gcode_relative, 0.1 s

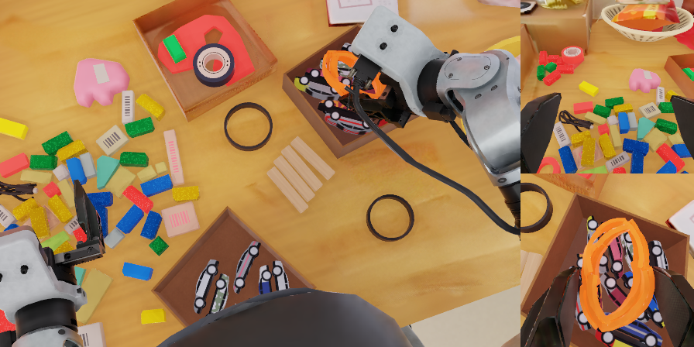R 302 -204 61, 54 36 -76, 55 -84 -1, 50. L 295 148 130, 95 -13 -28, -14 -99 -1, 82. Camera 108 1 730, 21 -9 -97, -40 -91 0

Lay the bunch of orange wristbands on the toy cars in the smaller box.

T1 G91 G1 X-0.2 Y-0.1 Z-1.8 A0.0 B0.0 C0.0 S81.4
